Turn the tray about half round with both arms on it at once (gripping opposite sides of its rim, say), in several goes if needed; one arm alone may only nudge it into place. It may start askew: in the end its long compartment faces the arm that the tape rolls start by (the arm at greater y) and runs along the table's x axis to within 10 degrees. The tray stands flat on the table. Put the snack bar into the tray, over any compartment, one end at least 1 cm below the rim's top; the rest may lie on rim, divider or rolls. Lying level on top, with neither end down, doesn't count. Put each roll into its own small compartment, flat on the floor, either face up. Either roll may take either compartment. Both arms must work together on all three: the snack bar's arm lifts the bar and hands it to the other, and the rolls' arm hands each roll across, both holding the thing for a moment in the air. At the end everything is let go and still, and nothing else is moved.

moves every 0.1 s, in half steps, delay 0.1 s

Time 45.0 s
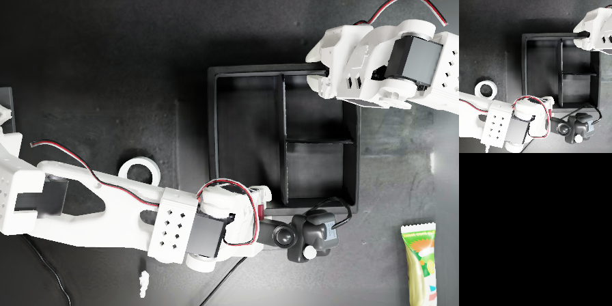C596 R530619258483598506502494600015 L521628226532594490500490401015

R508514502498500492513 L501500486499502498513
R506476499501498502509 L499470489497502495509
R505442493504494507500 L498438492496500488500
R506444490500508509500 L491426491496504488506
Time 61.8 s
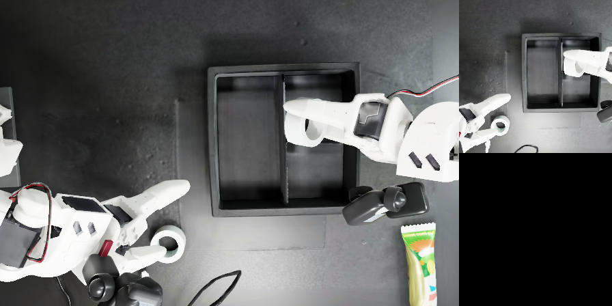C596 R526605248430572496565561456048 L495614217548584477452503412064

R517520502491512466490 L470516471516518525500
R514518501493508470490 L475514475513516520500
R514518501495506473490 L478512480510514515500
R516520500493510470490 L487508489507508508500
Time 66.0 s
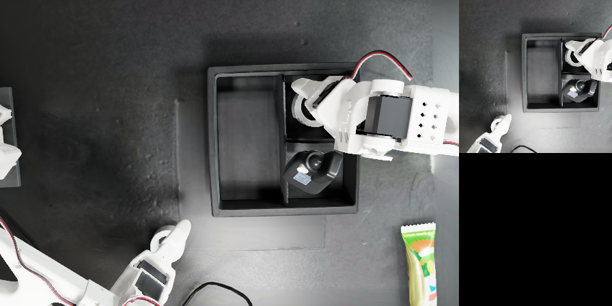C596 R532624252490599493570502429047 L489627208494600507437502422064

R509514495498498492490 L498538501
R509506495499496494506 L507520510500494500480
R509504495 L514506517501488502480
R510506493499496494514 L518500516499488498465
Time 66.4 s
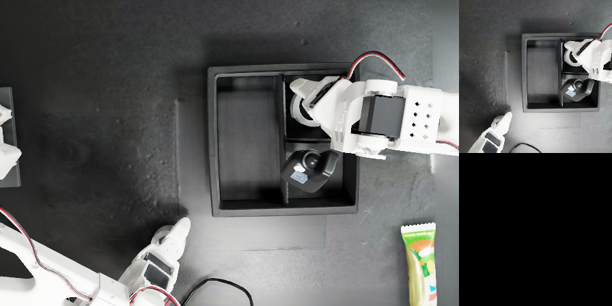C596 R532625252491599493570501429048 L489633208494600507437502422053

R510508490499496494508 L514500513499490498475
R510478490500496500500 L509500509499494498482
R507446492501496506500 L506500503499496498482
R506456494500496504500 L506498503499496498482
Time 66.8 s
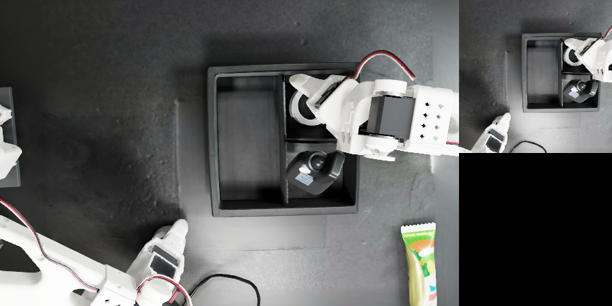C596 R532621252488599493570503429056 L491633210494600507440502420041

R506456494501496506500 L504472503493496492490
R503434494502496517500 L504446503490496485490
R503456494501496511500 L507440501483496477490
R508496493 L508456502483496477490
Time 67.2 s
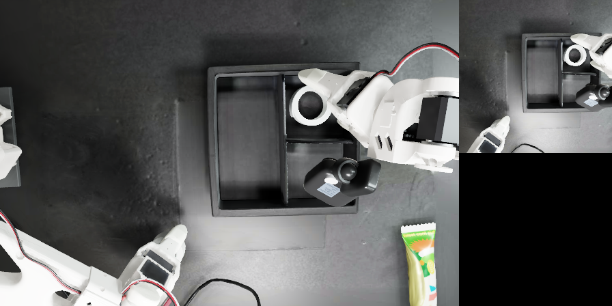C596 R532608252476597495569513429056 L491626210500600502440502420041

R508510493500496491500 L506468503488498482490
R508510493500496491500 L505480502492498489490
R507512492500496491500 L505484502493496490490
R508510493501496493500 L505482502492496489490
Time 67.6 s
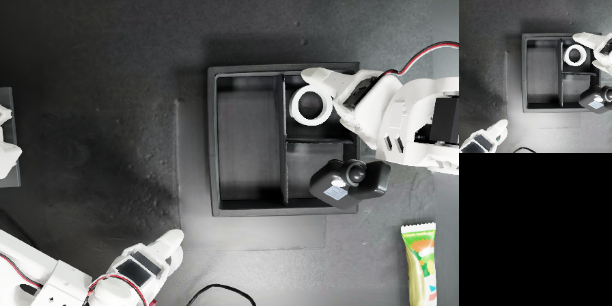C596 R532607252474597495569514429056 L491620210510599496441502420041

R508510493501496493500 L507480501492496489490
R505510493501496493500 L506482503493498490490
R508510493500496491500 L505482502493498490490
R506510494500496491500 L505482502493496490490
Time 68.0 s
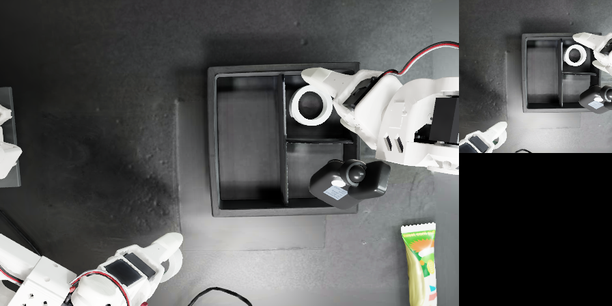C596 R532607252475597495569514429056 L492617209516598492441502419041

R505510493501496493500 L505486502493496490490
R508510493501496493500 L505492502494496494490
R508512493500496491500 L505496504
R508512493500496491500 L505498504
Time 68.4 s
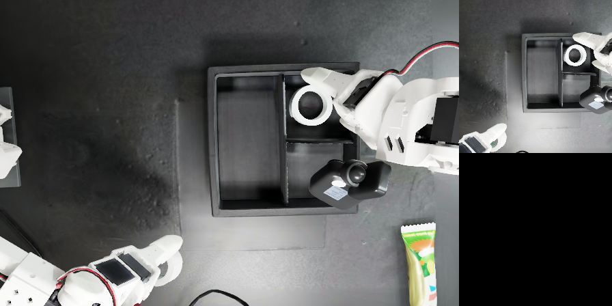C596 R532607252474596495569514429056 L492615209519597489441503419041

R507512492500496491500 L505496502
R508510493500496491500 L505496502
R505510493499496494500 L505496502
R505510493501496493500 L505496502
R505510493501496493500 L505496502
R508512493500496491500 L505496502
R506510494501496493500 L505496502
R506512494501496493500 L505496502
R508512493500496491500 L505496502
R508510493501496493500 L505496502
R502508487501490502500 L511494508493494492490
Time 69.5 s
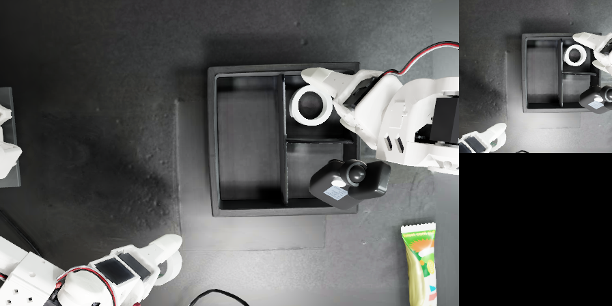C596 R532607252475597495569514429056 L492615209519597489441503419041

R499508482504486507500 L519492515491490487490
R500504484504484512500 L519492519490488485490
R502508483505482509500 L518492517489488483490
R503508485506482515500 L526490522486484478490
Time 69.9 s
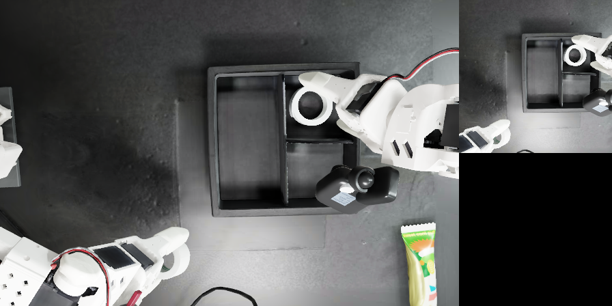C596 R531607251466594495570522432056 L495614211528595485445503416041

R502506483508478523500 L532488530483482473490
R504506482509476525500 L532488535484480470490
R504508482511478524500 L532486535484480470490
R504508482511480524500 L532486535486480469490
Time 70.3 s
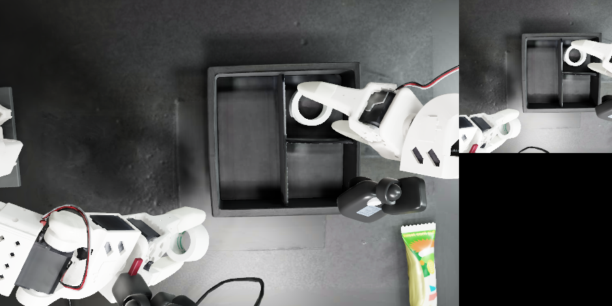C596 R530605250446584496570542442056 L501611217547586479455503411041

R504508482512480526500 L532486535486482469490
R504508482513480525500 L530488534488482470490
R504508482515480524500 L531486536487482468490
R502508483515482524500 L532490537490482469490
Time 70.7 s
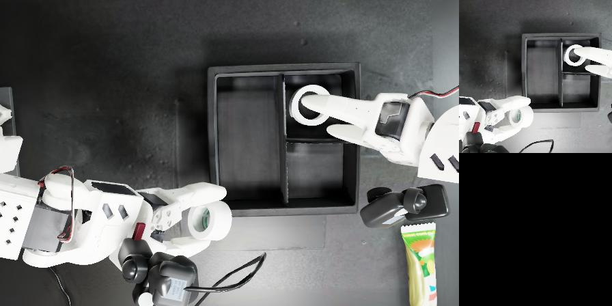C596 R530603248428569496563563454056 L508608223567571479467503406041

R502508483515482524500 L530494538491482471490
R505510484516484525500 L529496537491484471490
R505510484516484525500 L529496537491484471490
R505514484516486521504 L529492537493484470490
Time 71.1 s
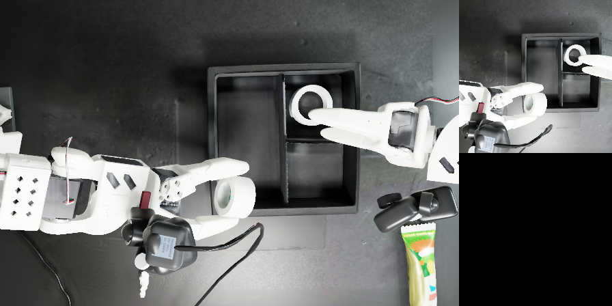C596 R530602246413550496548581467056 L515604230585550482478503403041

R504518482516486521500 L530490538494484467490
R502518483516486521506 L532488537494484467490
R505522484515488515500 L528490535495486471490
R506520485512492509500 L521488525498490479490
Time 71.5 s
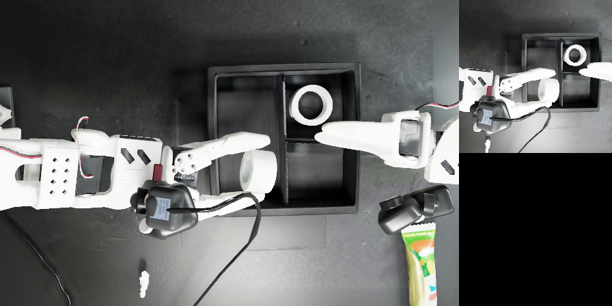C596 R529600244404527495528594480061 L520601237595529489488504401041

R506520485510492506500 L519488522497492481490
R504518486510492506500 L518486520496492480490
R504520486510494501500 L515490519498492483490
R505520488509494500500 L512492518499494485490
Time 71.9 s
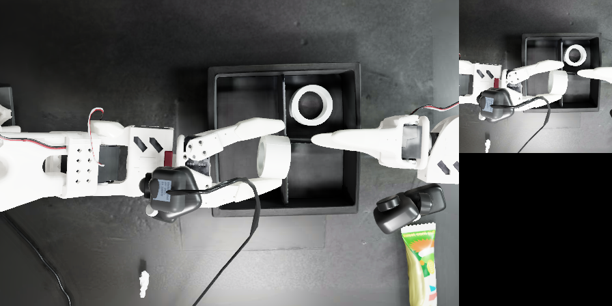C596 R529600243401516494516598486062 L523600240598517493492504400041

R505518488508494502500 L512490518497494486490
R507520487505494497500 L509492513497496490490
R504516486507494501506 L505494509499498494490
R501510488509494509506 L502492508
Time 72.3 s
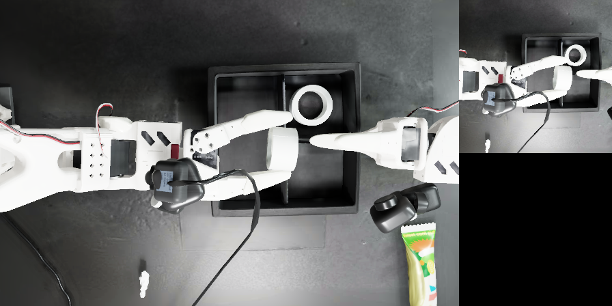C596 R529600243401509493510599490063 L525599242599511495495503400041

R500512487510494510505 L501492506
R501514486511494508500 L503492505
R502512487508496502500 L503494505
R503514489504496495500 L502492508
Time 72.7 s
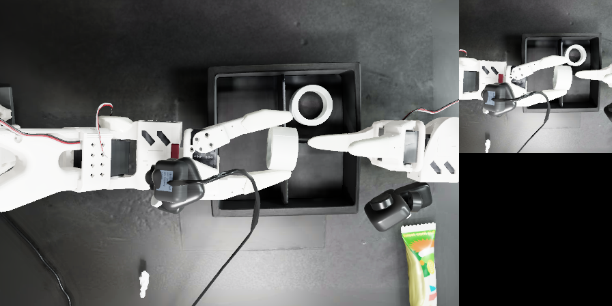C596 R530600242400500492500600495068 L525599242599511495495503400041

R501514490503496494500 L501492506
R501514490503496494500 L501494506
R501514490503496494500 L503492505
R503516489503496494500 L503494505
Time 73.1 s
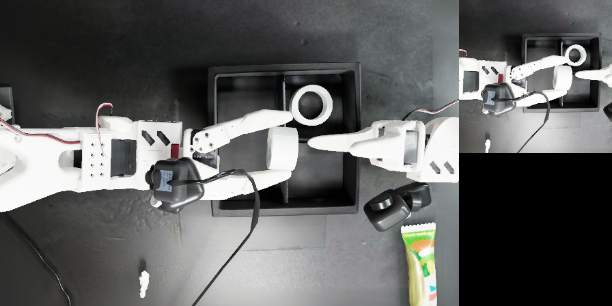C596 R530600242400499492500600495068 L525599242599511495495503400041

R503516489503496494500 L502494508
R501514490503496494500 L502494508
R501514490502496492500 L503494505
R503514489502496492500 L501494506
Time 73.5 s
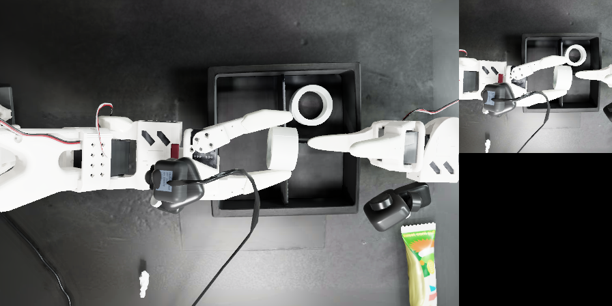C596 R530600242400499492499600495068 L525599242599511495495503400041

R503514489503496494500 L501494506
R501514490503496494500 L503494505
R501514490503496494500 L503494505
R503514489503496494500 L502492508
R481518490502496492500 L503492505
R462522489503496489500 L501494506
R474522489504496491500 L502494508
R478520489502496492500 L503494505
R474522489502496492500 L501494506
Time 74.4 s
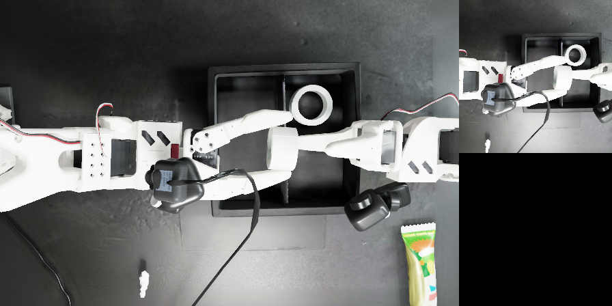C596 R524600242400499492499600496068 L525599242599511495495503400041

R476520490503496494500 L502494508
R483520489504496491500 L503494505
R492512489502496492485 L501494506
R501504488503496494485 L502494508
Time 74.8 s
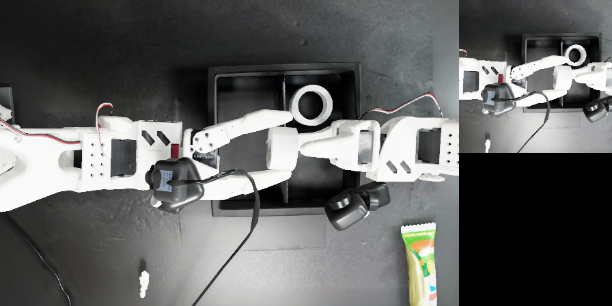C596 R519601242400498492499600496066 L525599242599511495495503400041

R503504489502496492474 L503494505
R503504489502496492482 L501494506
R503504489503496494473 L502494508
R503504489502496492481 L503494505
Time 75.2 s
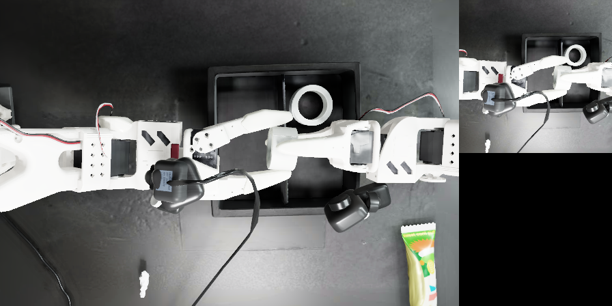C596 R519599242400499492499600496041 L525599242599511495495503400041

R503506489502496492483 L501494506
R503508489503496494483 L502496508
R502510487502496495483 L502496508
R502512487502496495490 L501496506
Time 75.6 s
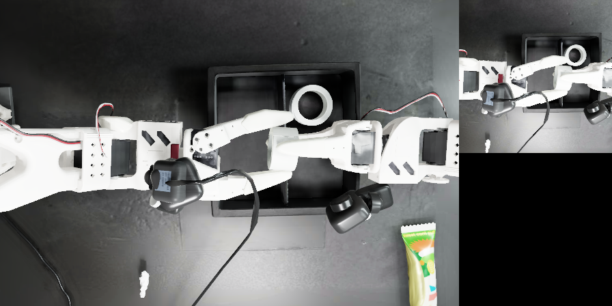C596 R519598242400500492500600496040 L525598242599510495495504400041

R503512489503496494490 L501496506
R501510490503496494490 L501496506
R501510490502496495490 L501496506
R503512489502496495490 L501496506
R503514489503496494490 L501496506
R503512489503496494490 L501498506
R503512489503496494490 L501496506
R503512489503496494490 L501496506
R502510487502496495490 L501496506
R502510487503496496490 L503496496499502498514
R503512489503496494490 L501496486499506498500
R503512489503496494490 L500494484498506496515
R502510487502496495490 L501492488498504496507
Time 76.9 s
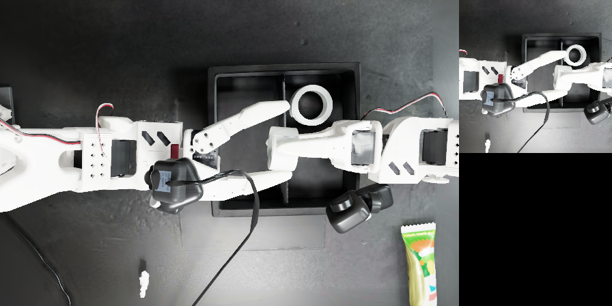C596 R519598242400500492500600496040 L525598242599510495494504400052

R502512487502496495490 L474494494504504498500
R503512489503496494490 L447494499510502497500
R509516486495496482490 L459496500523500497500
R513520482486496469490 L483498498532500496500
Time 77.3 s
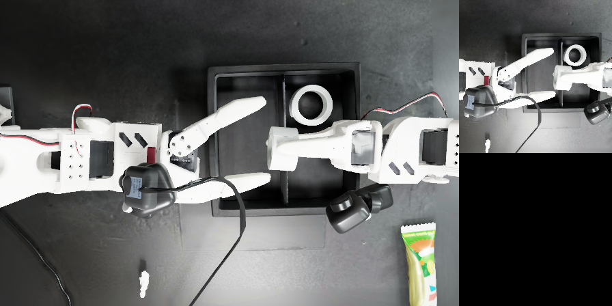C596 R519598242400501492502600495040 L519598241599509494493510401057

R515522481483496464490 L492498498536500494500
R517522482484496463490 L492498498537500496500
R517520482484498463490 L492502498536500499500
R515516481484498466490 L492500498535500497500
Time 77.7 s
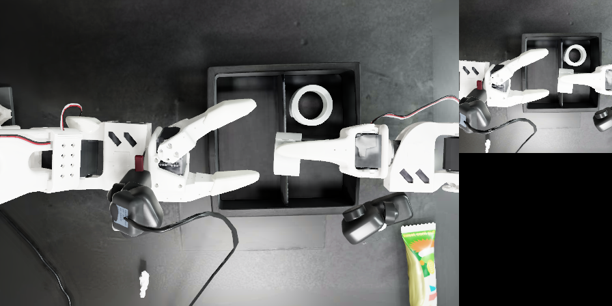C596 R520600241403522490523596482040 L517597241600509497494536407057

R515516481485500467490 L492498498536500494500
R516518480485500465490 L492498498536500494500
R515514481486500466490 L493502499535500497500
R516514482488502465490 L492504502536498499500
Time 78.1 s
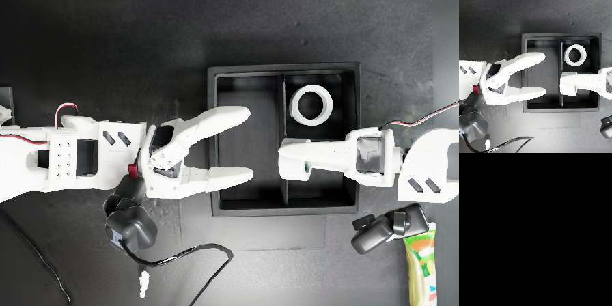C596 R523603239411543488545584469040 L516596240600507499495560420057

R517516482488502465490 L491506500536498499500
R516518482488504465490 L491506500536500499500
R517520482489506463490 L493506499537500501500
R517522482491506462490 L493508499537500501500
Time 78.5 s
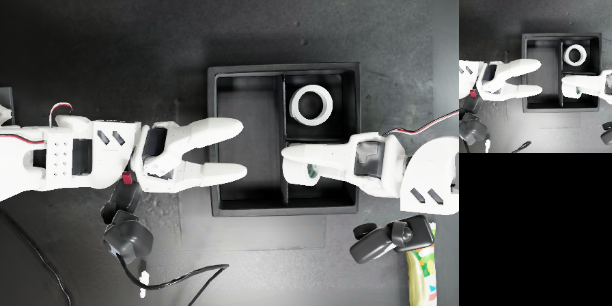C596 R525604238422561487560568457040 L514596239600505501496580440057

R518524483492506461490 L492508498536500499500
R519524485494508460490 L492506498536500499500
R520520482493508463490 L491506500536498499500
R520520482495508462490 L492504502535498497500
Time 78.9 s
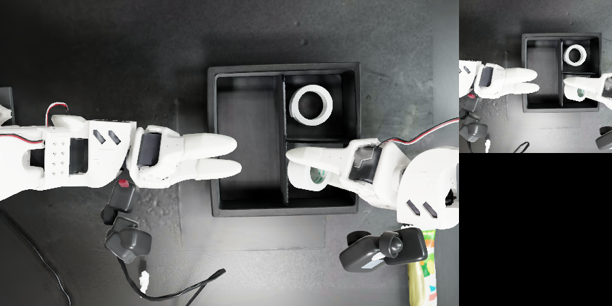C596 R527606236437577487570548447040 L513597237600504502497594465057

R520522482497508461490 L494506501536498499500
R518520483498510462490 L493506499536500499500
R519520485499510464490 L493506499534500500500
R519516485501508468490 L493506499530500500500
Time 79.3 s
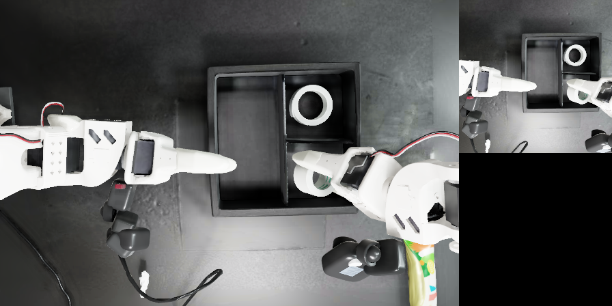C596 R529608235456589489573528437040 L512598236600501503499600492057

R516516487502504474490 L496504500521500500500
R516516487502506474490 L496504502509500500500
R520518487503508469490 L498504501
R516516487503504476490
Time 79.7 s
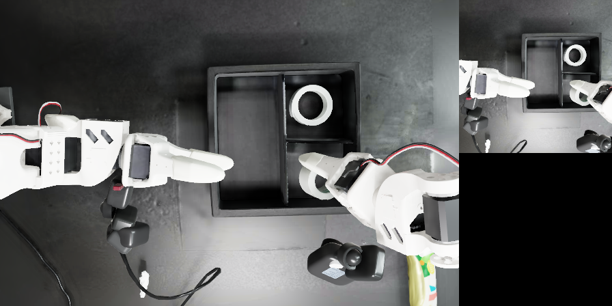C596 R531610234471595491571515431040 L511598235600500503500600504057

R510512490502500487490
R510510493502496492490
R510510493502496492490
R510510493502496492490
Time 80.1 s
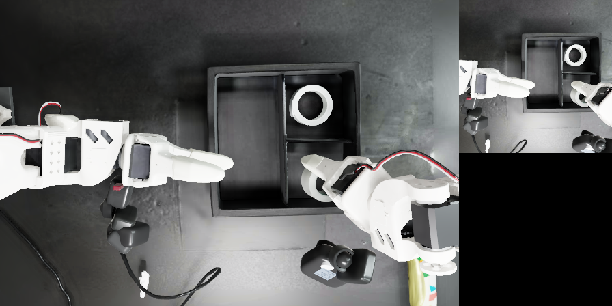C596 R531610233475597492569512429040 L511598235600500503500600504057

R510510493502494492490
R510512493502494492490
R510512493502494492490
R510512493501496490490
R510510493502496492490
R510510493502494492490
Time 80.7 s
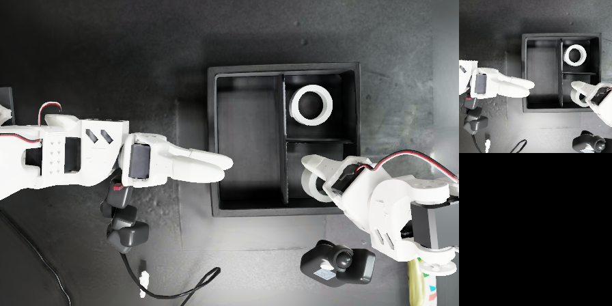C596 R531610233476597492569511429040 L511599235600500503500600504057

R510510493502494492490
R508510493502496492490
R510510493502496492490
R510512493502494492490
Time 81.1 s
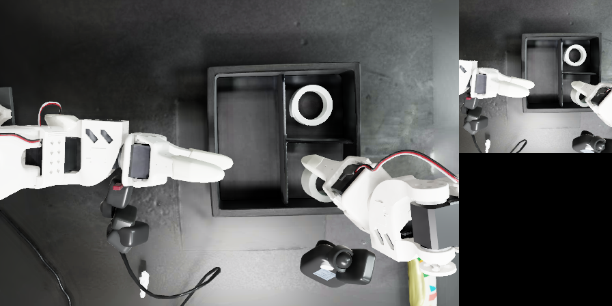C596 R531610233476597492569511429040 L511599235600500503500600504057

R510512493502494492490
R511532494502496487490
R513554495504496482490
R511562494505494479490
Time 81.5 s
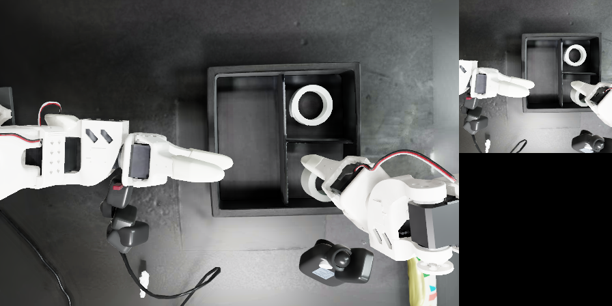C596 R531612233478597492569510429040 L511599235600500503500600504057

R510554493505494484490
R508542493502496487490
R508532493503496489490
R512538493503496485490
